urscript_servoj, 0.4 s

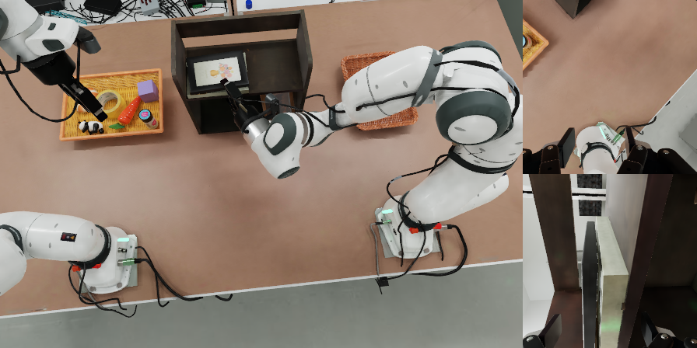R joints 16 19 51 -128 -134 117 -129, 414 51 278, 89 44 -12, -11 -7 -99, 87. L joints -13 -35 -7 -122 -17 76 25, 256 347 471, -26 -16 -95, -67 -68 30, 58. Camera -145 -13 1113, 30 -2 -95, -11 -99 -1
servoj([0.2712, 0.3360, 0.8939, -2.2359, -2.3441, 2.0429, -2.2532]) # right
rq_move(7) # right
servoj([-0.2302, -0.6124, -0.1213, -2.1259, -0.3011, 1.3216, 0.4396]) # left
rq_move(89) # left

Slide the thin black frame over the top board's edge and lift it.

servoj([0.2761, 0.4341, 0.8239, -2.1286, -2.4141, 2.0987, -2.2730]) # right
rq_move(9) # right
rq_move(90) # left
